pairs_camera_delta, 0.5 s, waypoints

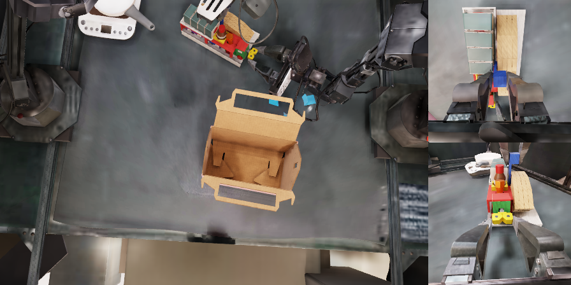R 106 -222 939, -85 -46 25, 50 -84 19, 28. L 19 -315 896, 5 22 97, 53 -83 16, 17. Camera 928, 1 -20 -98

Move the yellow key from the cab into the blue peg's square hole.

R: position x=+19 y=+13 z=-3 rotation rx=-0.4 ry=+0.3 rz=-0.5 grip=-28 | L: position x=-3 y=-1 z=+5 rotation rx=+0.0 ry=-1.2 rz=-0.2 grip=-17
